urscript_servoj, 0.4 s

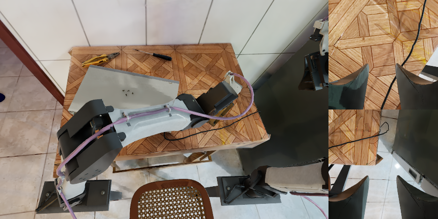R joints -23 85 101 -79 -8 -37, 281 -426 288, 48 -5 -87, 23 -96 18, 41. L joints -64 116 90 -14 -10 -11, 261 -168 125, 48 -60 -64, -75 -66 4, 41. Camera -16 70 681, 45 -9 -89, -3 -100 9
servoj([-0.4052, 1.4838, 1.7709, -1.3718, -0.1445, -0.6496]) # right
rq_move(134) # right
servoj([-1.1090, 2.0285, 1.5648, -0.2433, -0.1664, -0.2006]) # left
rq_move(136) # left

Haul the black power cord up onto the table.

servoj([-0.4479, 1.4816, 1.7514, -1.3399, -0.1835, -0.7648]) # right
rq_move(138) # right
servoj([-1.1619, 2.2572, 1.8237, -0.1830, -0.1314, -0.1121]) # left
rq_move(137) # left
